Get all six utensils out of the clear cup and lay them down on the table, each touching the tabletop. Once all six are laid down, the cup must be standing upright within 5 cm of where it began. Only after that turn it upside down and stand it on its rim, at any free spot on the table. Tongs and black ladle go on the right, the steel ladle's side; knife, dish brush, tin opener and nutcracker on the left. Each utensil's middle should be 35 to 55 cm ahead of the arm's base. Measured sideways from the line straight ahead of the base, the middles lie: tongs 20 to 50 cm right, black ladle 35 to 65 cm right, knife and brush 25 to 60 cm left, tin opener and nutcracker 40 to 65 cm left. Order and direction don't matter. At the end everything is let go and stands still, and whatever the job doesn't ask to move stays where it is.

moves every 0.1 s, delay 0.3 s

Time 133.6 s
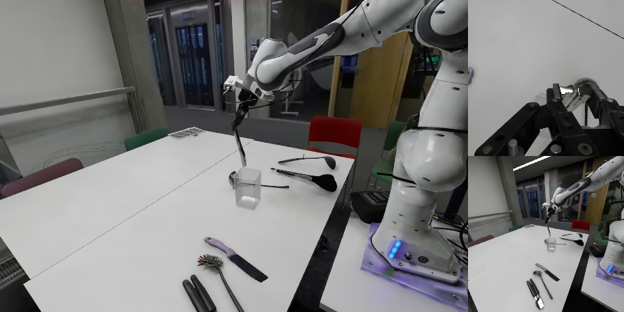C524 R495568473456588517514488598033e618486395

hold
R494500490502497498490
R487501480505493496490
R480503469507489494490
R475505462509487494490
R476505465508488494490
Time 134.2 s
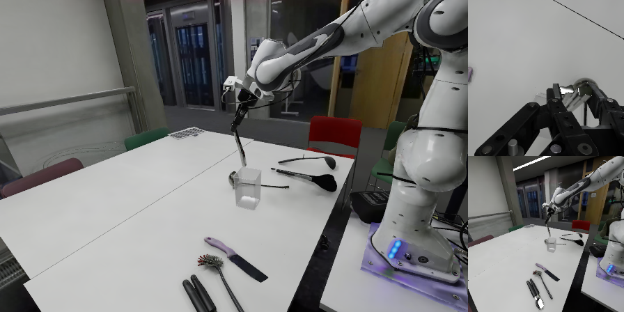C524 R494568471457589518512486598033e617486395

R476507464508487494490
R476508464509486493490
R479507467508487494490
R479509465508487494490
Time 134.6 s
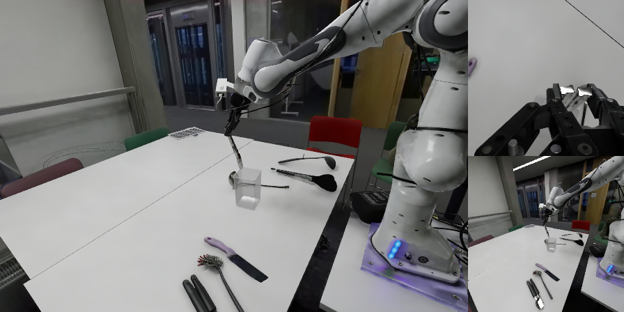C524 R487569459461590521496476597033e615486394

R479510463509486493490
R481510465509487494490
R481511462509486493490
R481513461509486493490
